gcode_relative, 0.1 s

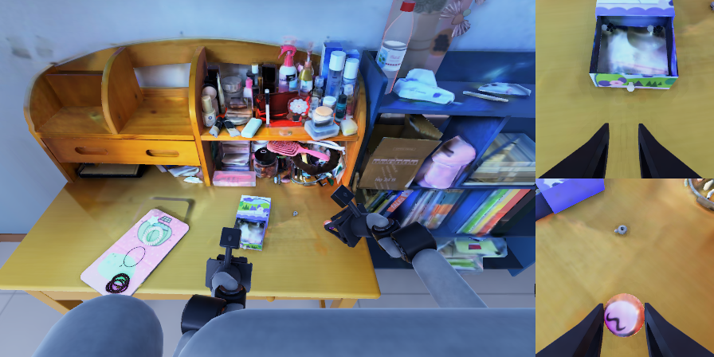R 490 -117 61, 50 54 -67, 74 -67 1, 32. L 389 138 47, 76 -11 -64, -14 -99 1, 24. Base. Camera 63 62 675, 70 0 -71, 0 -100 0

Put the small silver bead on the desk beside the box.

T1 G91 G1 X-3.8 Y6.9 Z-2.2 A0.2 B0.8 C0.7 S27.9
T2 G91 G1 X0.0 Y0.0 Z0.0 A0.0 B0.0 C0.0 S23.8
